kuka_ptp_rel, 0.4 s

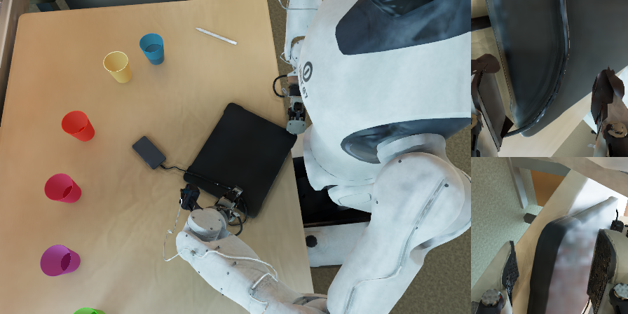R joints -77 -19 -1 -111 -171 22 5, 58 -97 16, 15 88 -45, 8 44 89, 51. L joints 38 -48 -14 -87 -7 -6 -67, 275 108 38, -36 -50 -79, -45 -64 62, 60. Camera 291 335 993, -3 -35 -94, -100 10 0

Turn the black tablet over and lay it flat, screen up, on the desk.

R: PTP_REL {A1 0.10, A2 0.69, A3 0.14, A4 -1.33, A5 -0.15, A6 2.46, A7 0.12}
R: GRIP(50.0)
L: PTP_REL {A1 0.35, A2 0.06, A3 -0.24, A4 -0.23, A5 -0.72, A6 -0.47, A7 0.08}
L: GRIP(58.3)
